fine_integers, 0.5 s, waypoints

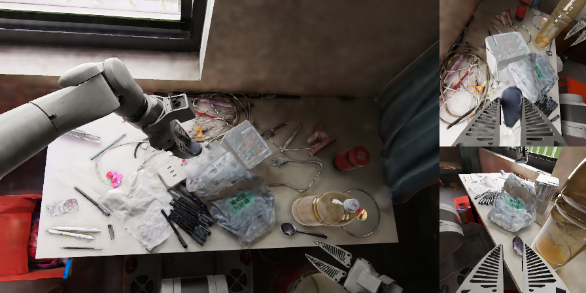R 201 -353 104, 50 61 -61, 83 -54 13, 39. L 502 28 202, -15 -48 -86, -96 -15 25, 42. Camera 300 69 1020, 24 -15 -96, -4 -99 15
20128,-35343,10416,-22237,-12946,-11853,3864,50151,2766,20216,20518,-16561,2571,4152

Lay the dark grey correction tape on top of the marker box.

20133,-35340,10413,-22249,-12928,-11858,3958,51972,-12099,22060,22257,-17416,2973,3084
